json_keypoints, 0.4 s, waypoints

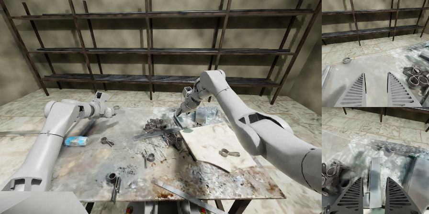R 501 -115 93, 55 16 -82, 28 -96 0, 65. L 469 297 144, 81 -26 -53, -31 -95 0, 60. Base. Camera -237 26 589, 86 0 -51, 0 -100 -1
{"right": {"points": [434.5, -134.5, 190.7, 489.1, -74.7, 92.5, 512.8, -155.9, 92.7]}, "left": {"points": [371.6, 327.9, 207.7, 456.2, 258.4, 144.2, 481.0, 334.9, 144.5]}, "base": [0.0, 0.0, 0.000]}

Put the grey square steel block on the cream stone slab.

{"right": {"points": [467.3, -123.6, 126.7, 520.4, -62.1, 28.6, 544.8, -143.8, 27.7]}, "left": {"points": [371.4, 327.8, 207.3, 455.8, 257.7, 143.9, 480.9, 335.3, 144.1]}, "base": [-0.3, 0.1, 0.000]}
